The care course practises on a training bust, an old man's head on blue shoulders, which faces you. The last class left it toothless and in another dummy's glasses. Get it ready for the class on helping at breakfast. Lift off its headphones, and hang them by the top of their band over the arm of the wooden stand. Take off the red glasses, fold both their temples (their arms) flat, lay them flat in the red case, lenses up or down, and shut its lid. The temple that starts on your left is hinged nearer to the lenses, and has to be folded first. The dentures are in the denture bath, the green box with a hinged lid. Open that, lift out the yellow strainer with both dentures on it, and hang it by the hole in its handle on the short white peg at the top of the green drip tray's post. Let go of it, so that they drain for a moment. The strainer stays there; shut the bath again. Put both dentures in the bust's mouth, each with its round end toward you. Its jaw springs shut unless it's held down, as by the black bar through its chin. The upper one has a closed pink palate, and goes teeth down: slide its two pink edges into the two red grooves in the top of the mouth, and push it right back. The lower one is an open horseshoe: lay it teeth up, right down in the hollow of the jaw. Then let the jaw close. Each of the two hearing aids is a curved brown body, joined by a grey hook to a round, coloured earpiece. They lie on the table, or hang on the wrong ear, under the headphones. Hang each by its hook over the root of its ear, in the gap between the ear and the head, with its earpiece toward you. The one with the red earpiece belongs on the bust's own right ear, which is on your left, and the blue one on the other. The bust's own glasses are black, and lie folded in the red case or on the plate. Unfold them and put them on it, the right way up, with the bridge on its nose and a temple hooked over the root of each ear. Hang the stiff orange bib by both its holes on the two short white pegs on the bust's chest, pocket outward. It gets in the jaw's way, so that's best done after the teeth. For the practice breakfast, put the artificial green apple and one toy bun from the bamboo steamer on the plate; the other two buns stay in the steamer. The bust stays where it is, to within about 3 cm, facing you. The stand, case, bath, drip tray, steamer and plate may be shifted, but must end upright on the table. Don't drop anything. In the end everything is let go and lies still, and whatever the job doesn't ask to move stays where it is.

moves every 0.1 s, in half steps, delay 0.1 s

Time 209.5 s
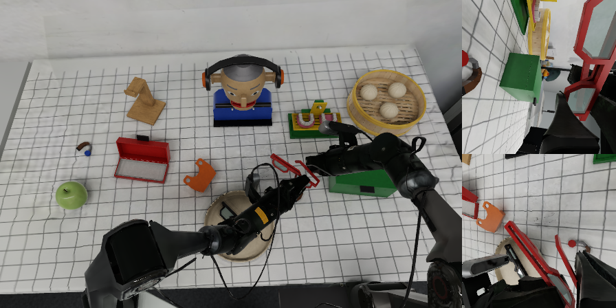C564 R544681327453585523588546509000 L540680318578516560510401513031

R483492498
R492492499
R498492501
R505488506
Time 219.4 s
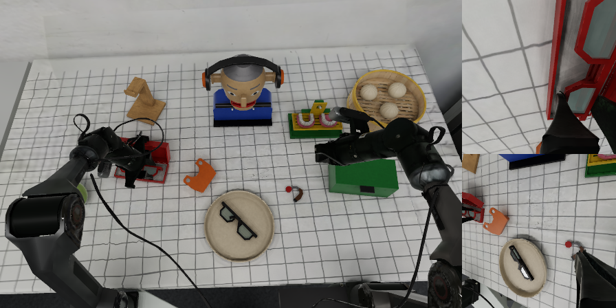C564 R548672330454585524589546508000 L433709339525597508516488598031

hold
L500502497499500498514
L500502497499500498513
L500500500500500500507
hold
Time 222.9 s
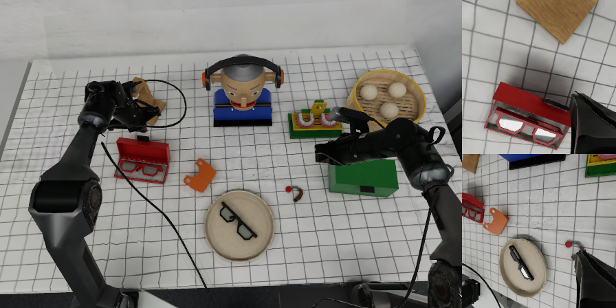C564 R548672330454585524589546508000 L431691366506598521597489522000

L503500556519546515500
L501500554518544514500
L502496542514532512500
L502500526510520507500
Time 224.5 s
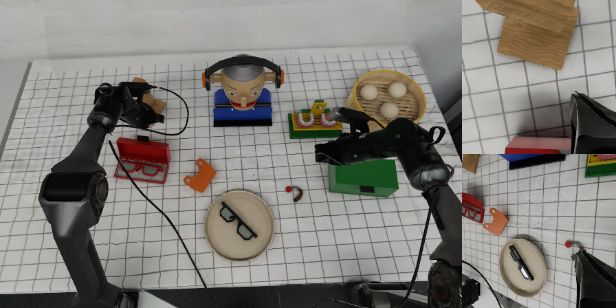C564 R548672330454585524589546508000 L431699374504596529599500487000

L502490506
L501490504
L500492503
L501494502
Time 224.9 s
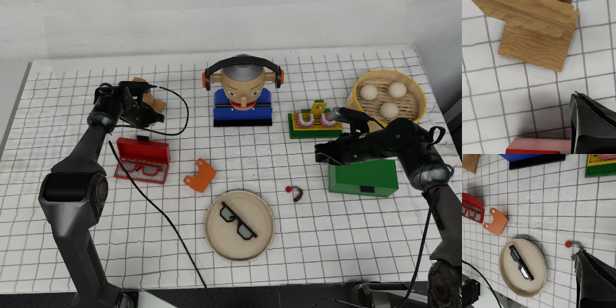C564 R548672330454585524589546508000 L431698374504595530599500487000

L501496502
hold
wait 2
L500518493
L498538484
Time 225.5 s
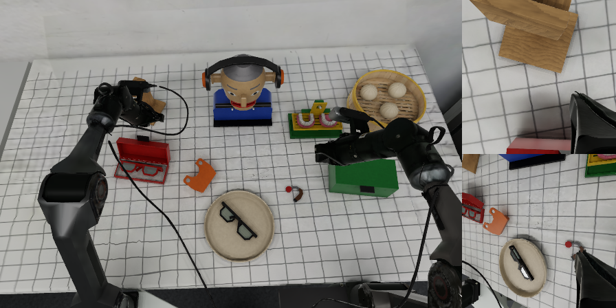C564 R548672330454585524589546508000 L431698374504595531599500486000

L497546477
L496546472
L496516468
L495490464
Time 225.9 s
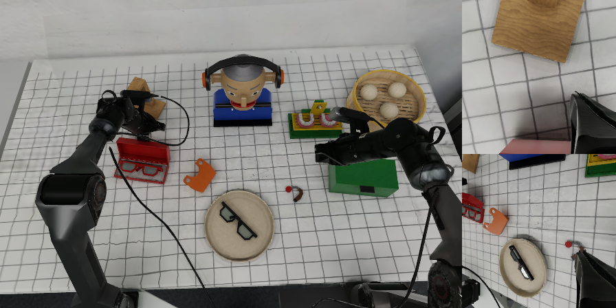C564 R548672330454585524589546508000 L430704370504595530599501486000

L494474456
L493472448
L492476443
L491480442
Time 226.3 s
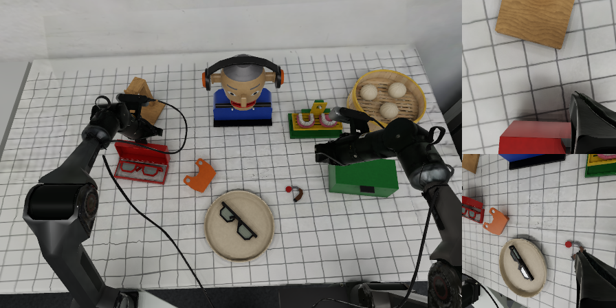C564 R548672330454585524589546508000 L430699364504595532599501485000

L489486440
L491490439
L490496437
L490500437
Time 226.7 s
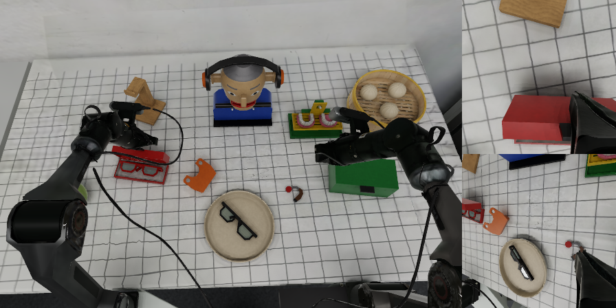C564 R548672330454585524589546508000 L429695354504595532599501485000

L488508439
L489516440
L489526443
L491530449
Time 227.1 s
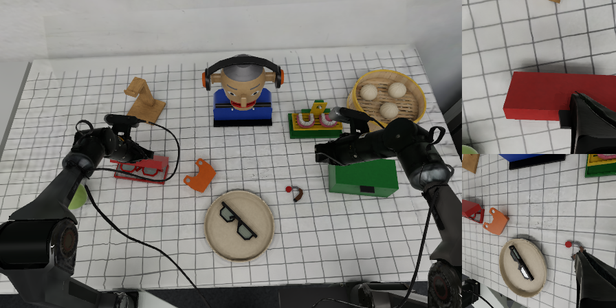C564 R548672330454585524589546508000 L427696344504595532599501485000

L493526465
L495526474
L497526480
L495526481
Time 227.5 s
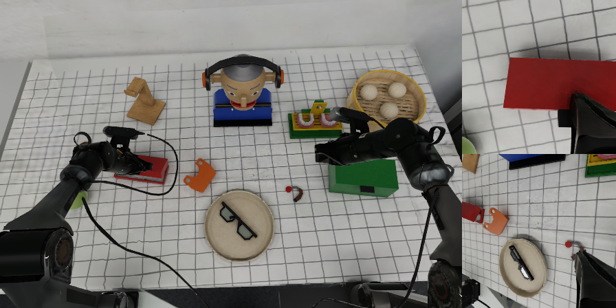C564 R548672330454585524589546508000 L426699338504595532599501485000

L497522482
L496518485
L497518490
L498520491
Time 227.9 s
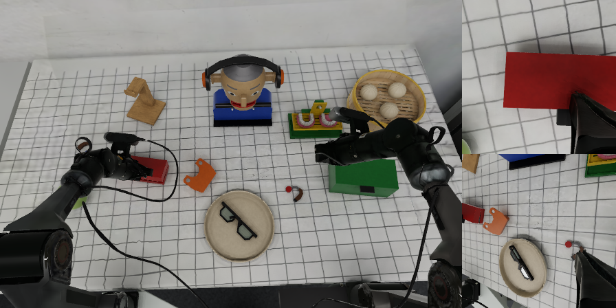C564 R548672330454585524589546508000 L426702336504595532599501485000

L497522492
L497520492
L498516494
L498514494
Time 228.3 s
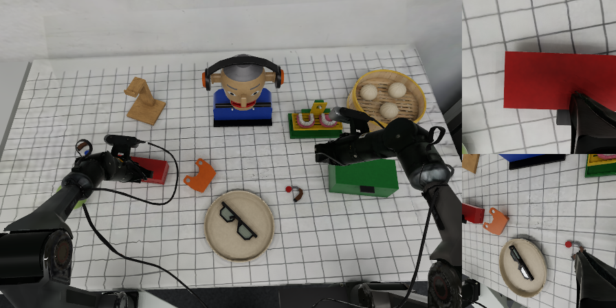C564 R548672330454585524589546508000 L426703335504594533599501485000

L498512494494498499500
L498512494494498499500
L498514494493498498500
L498512494
L499508496
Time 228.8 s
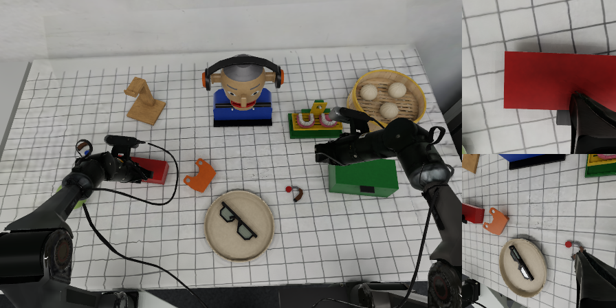C564 R548672330454585524589546508000 L426704335505594533599500485000

L499508496
L499508496
L499508496
L499508496
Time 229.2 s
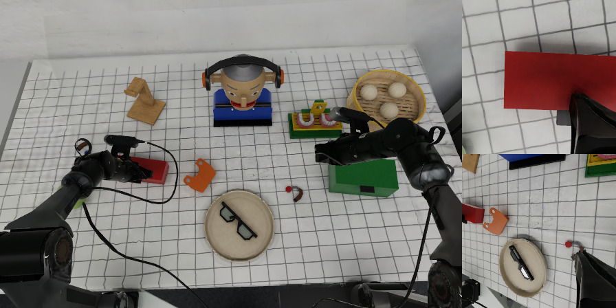C564 R548672330454585524589546508000 L426704336505595532599500485000

L499508496
L499506496
L499506496
L499508496
L499508496
L499506496
L499506496
L501478494
L500450493
L498418497505502504521
L495390506515504506521
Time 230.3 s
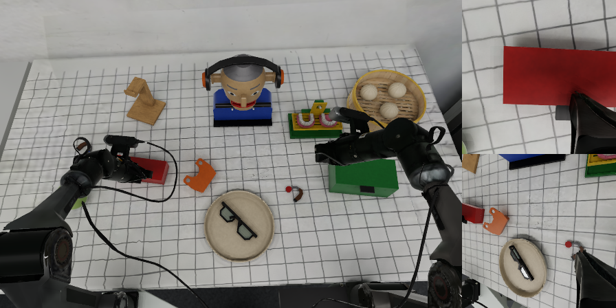C564 R548672330454585524589546508000 L426704334506596529599499485000

L488388527531506514511
L485398539539510518500
L484408548544512522500
L485406557548514523500
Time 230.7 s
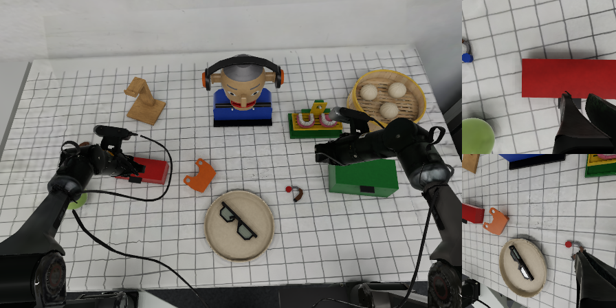C564 R548672330454585524589546508000 L423690336501593538598507482020

L488404560551516524500
L491404557551516524500
L491402554551518524500
L492404552550518522500
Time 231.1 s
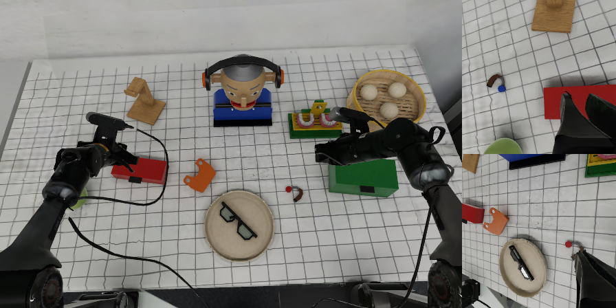C564 R548672330454585524589546508000 L419679344493582557595523479020

L492404549550518522500
L492404549551518524500
L489402549551516524500
L488400547551516524500
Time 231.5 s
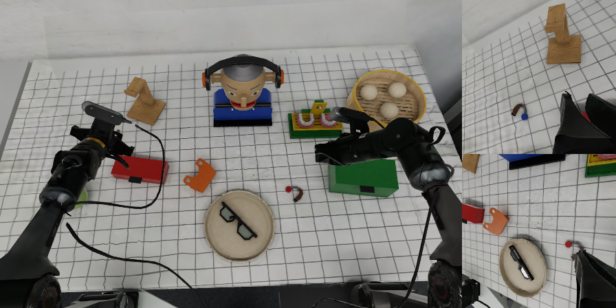C564 R548672330454585524589546508000 L418670351491568572590537476020

L492400542548516523500
L496404538545516523500
L508410537544516522500
L517414535543514520500
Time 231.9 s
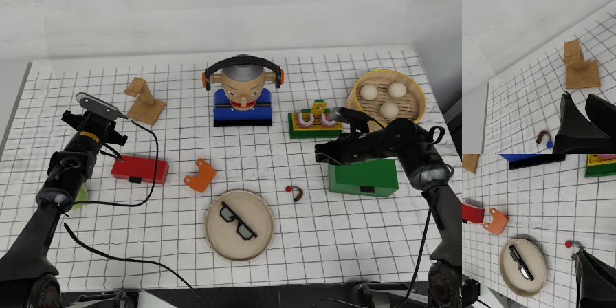C564 R548672330454585524589546508000 L416659359490548587582554480020

L525430529537514515500
L529444521530512512500
L535456513524510505500
L544462509521510501500
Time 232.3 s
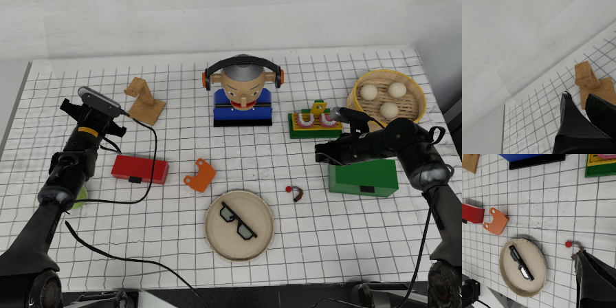C564 R548672330454585524589546508000 L417653364492535594575564483020

L549466508520508503500
L550466507520506503500
L556470505519504505500
L559472505519500505500
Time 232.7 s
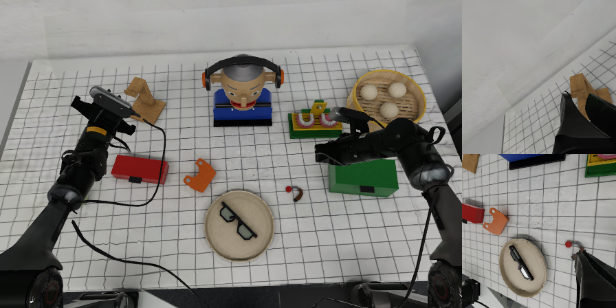C564 R548672330454585524589546508000 L424652366496528596573566483020

L571472504519498505500
L579474505519496505500
L586474504519498505500
L586474504518500504500
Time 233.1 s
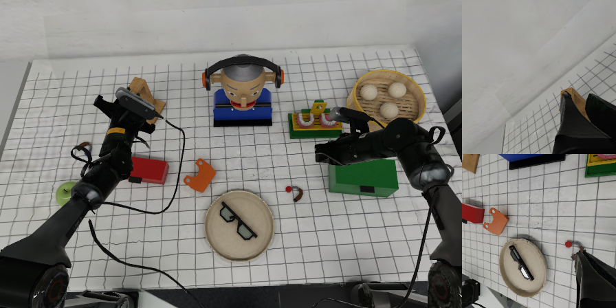C564 R548672330454585524589546508000 L435652367496523597570570486020

L585468505520502503500
L586462507522502503500
L589462507522502503500
L588462506522502503500
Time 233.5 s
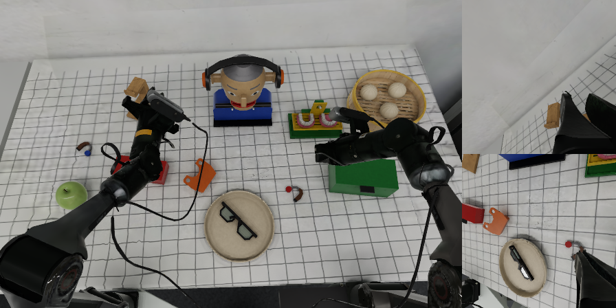C564 R548672330454585524589546508000 L451654369498517599567574489020

L588462506521502501500
L588462506523502500500
L589462505523502500500
L588462503522502499500
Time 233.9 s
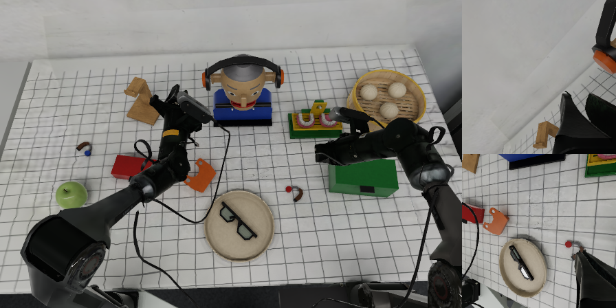C564 R548672330454585524589546508000 L466654371500510599563577492020

L580462502520502500500
L568460500517500499500
L556460500516500498500
L539460498515500496500
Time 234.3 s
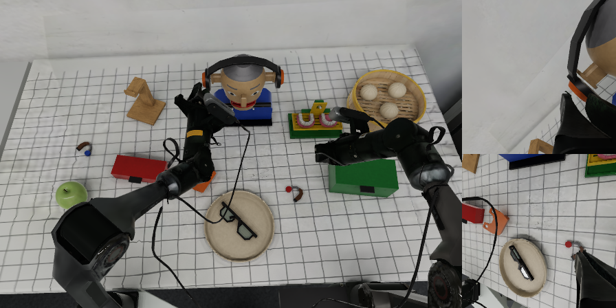C564 R548672330454585524589546508000 L479655373501504600561579496020

L526460505514500495500
L520460510512500496500
L517460512512500496500
L513460510512500496500
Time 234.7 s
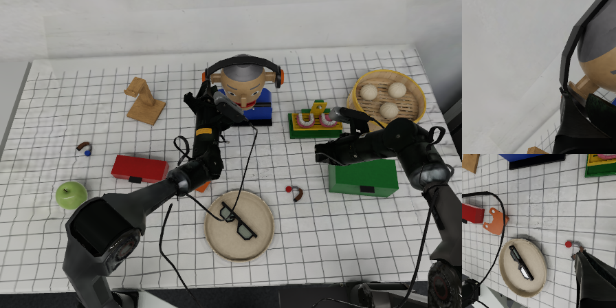C564 R548672330454585524589546508000 L483655375501502600560580497020

L512460509509500495500
L512460509509500495500
L511460511509500495500
L509464508509500495500
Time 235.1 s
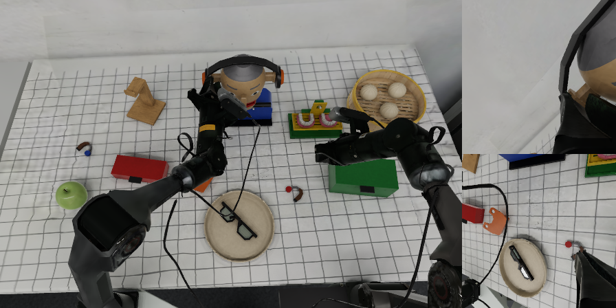C564 R548672330454585524589546508000 L485654377501500600560580499020

L507466502508502494500
L506466498506502495500
L505464496506502495500
L505464496508502494500
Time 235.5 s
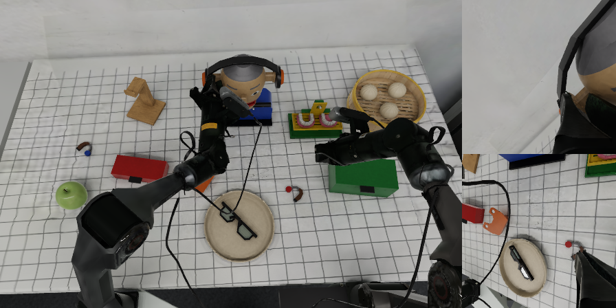C564 R548672330454585524589546508000 L486654378502500600559580499020

L503464498508502494500
L502468496506500495500
L502472496506500495500
L500478497
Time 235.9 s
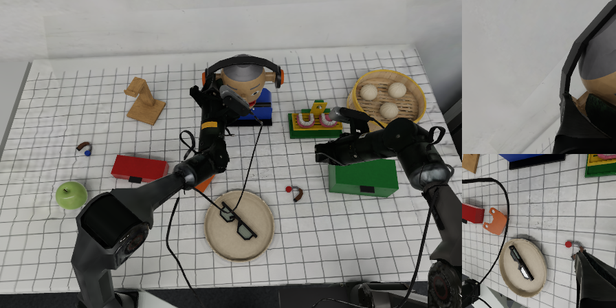C564 R548672330454585524589546508000 L486652378502499600560580500020

L499488498
L499494498
L499496498
hold
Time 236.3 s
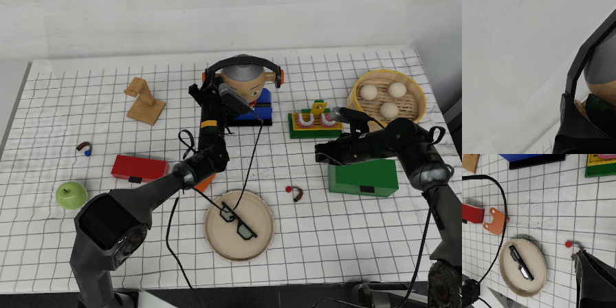C564 R548672330454585524589546508000 L486651378502498600561579501020

hold
hold
hold
hold
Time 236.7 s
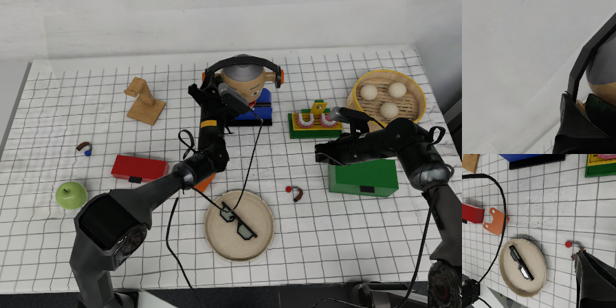C564 R548672330454585524589546508000 L486650378501497600562579502020

L500500507
L501500514
L501500522
L501506524
L501516527494500502500
L501520527492500503500
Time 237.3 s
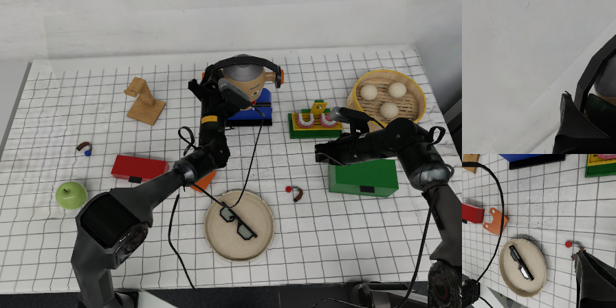C564 R548672330454585524589546508000 L486647380501494600563577504020

L501520522492500503500
L499522521492500503500
L497522522492500503500
L497522522492500503500
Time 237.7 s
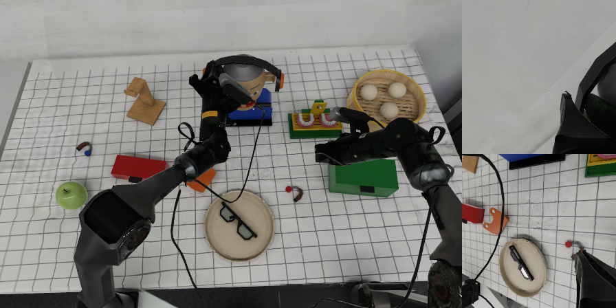C564 R548672330454585524589546508000 L486646383501494600563578504020

L498524517492500503500
L499524511494500502500
L499524508494500502500
L498522507494500502500
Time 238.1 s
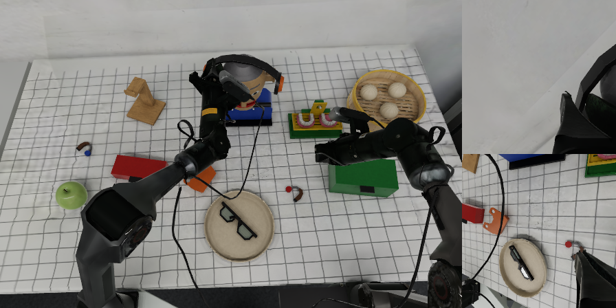C564 R548672330454585524589546508000 L486647384501495600563578503020

L498520507494500502500
L498520507493500500500
L498518507
L498512504
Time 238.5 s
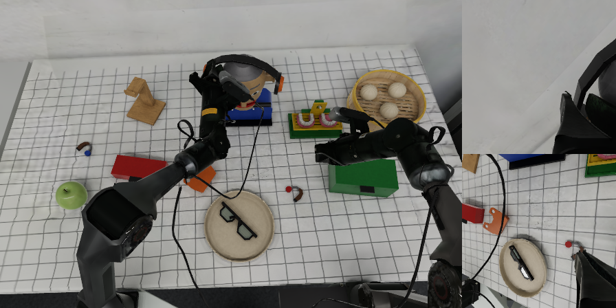C564 R548672330454585524589546508000 L486648385501496600562578502020

L500506503
hold
hold
L500500500500500500480
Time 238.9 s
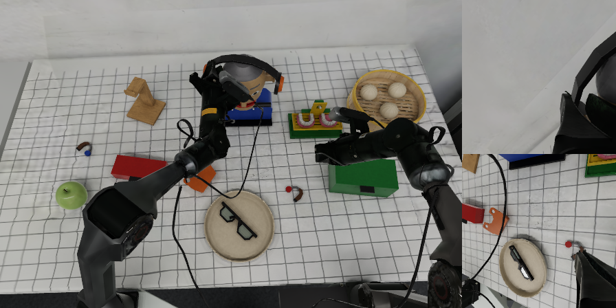C564 R548672330454585524589546508000 L486649385501498600562578501020

L500500500500500500480
L500500500500500500493
hold
hold
